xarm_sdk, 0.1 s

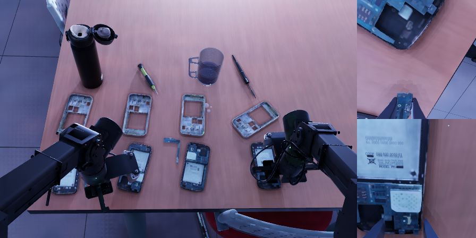R 298 -342 21, 0 1 -100, -3 -100 -1, 33. L 305 120 37, -1 1 -100, -97 -24 1, 14. Camera 1 4 868, 51 -10 -86, -10 -99 6
right.set_servo_cartesian([298.1, -341.9, 20.5, -179.6, 0.1, -1.9])
right.set_gripper_position(319)
left.set_servo_cartesian([305.3, 120.3, 37.4, 179.3, 0.6, -76.3])
left.set_gripper_position(133)

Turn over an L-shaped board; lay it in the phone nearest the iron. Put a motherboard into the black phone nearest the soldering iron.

right.set_servo_cartesian([298.1, -341.8, 20.5, -179.6, 0.1, -1.9])
right.set_gripper_position(315)
left.set_servo_cartesian([305.3, 120.3, 37.6, 179.4, 0.5, -76.3])
left.set_gripper_position(0)
